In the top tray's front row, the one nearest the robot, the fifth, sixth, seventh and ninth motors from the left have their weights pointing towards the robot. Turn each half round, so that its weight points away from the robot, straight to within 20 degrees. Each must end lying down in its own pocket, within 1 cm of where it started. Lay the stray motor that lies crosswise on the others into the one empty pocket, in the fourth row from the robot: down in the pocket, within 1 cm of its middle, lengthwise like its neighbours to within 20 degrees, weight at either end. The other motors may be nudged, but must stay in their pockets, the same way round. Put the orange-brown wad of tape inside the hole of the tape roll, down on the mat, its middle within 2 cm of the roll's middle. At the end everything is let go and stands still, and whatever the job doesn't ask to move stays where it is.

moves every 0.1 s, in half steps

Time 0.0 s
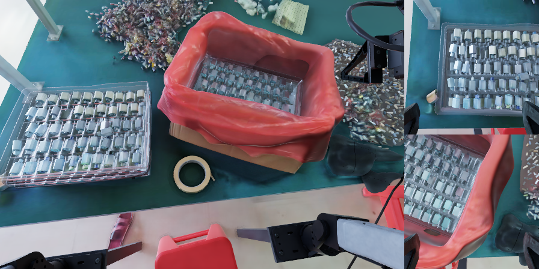C563 R584564316496588548600500509098 L405563296494587549599499513098

L512516490493484493500
L524530480488466486500
L537560476478440474460
L537576474473420469460
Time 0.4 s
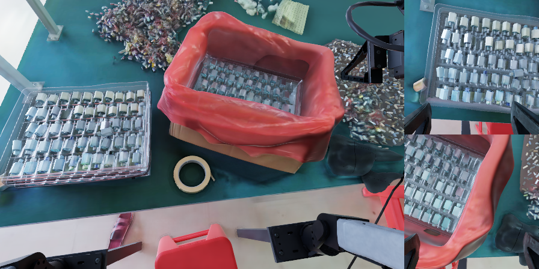C563 R584564316496588548600500509098 L411570294496592540596492527068

L541584473471398467466
L541588473471384469483
L544594479472374473493
L543598487473368477500
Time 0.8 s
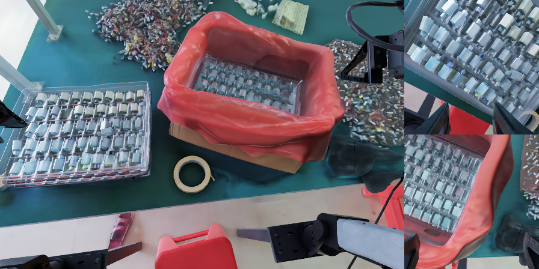C563 R584564316496588548600500509098 L420585290496598520569489572043

L542598489474372483500
L540594489478376488500
L535584488481394493500
L530578491482410497500
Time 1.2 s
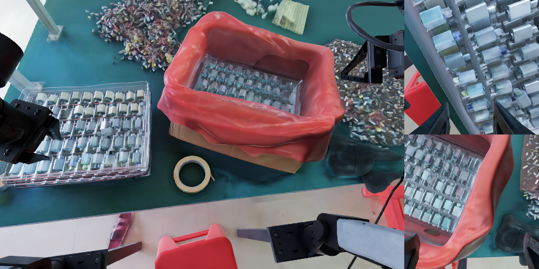C563 R584564316496588548600500509098 L427600288496600503521498598043

L513566494490438500500
L501558496496462501500
L499544496498478500500
L501536496498488500500
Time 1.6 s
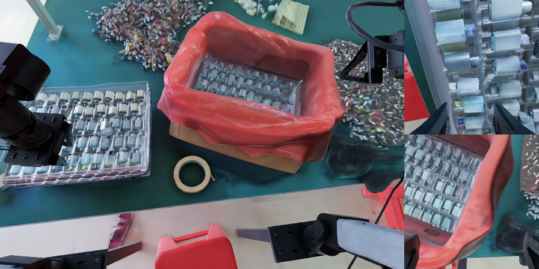C563 R584564316496588548600500509098 L428608288495600499501501600043

L500524498498494500500
L501514496
L500510498
L500508498
L500508498
L500508498
L500508498
L500508498
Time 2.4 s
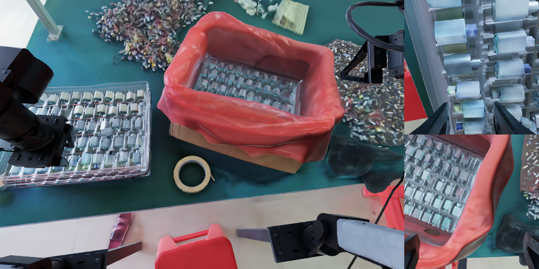C563 R584564316496588548600500509098 L428610288495600499500501600043

L500508498
L500506498
hold
hold
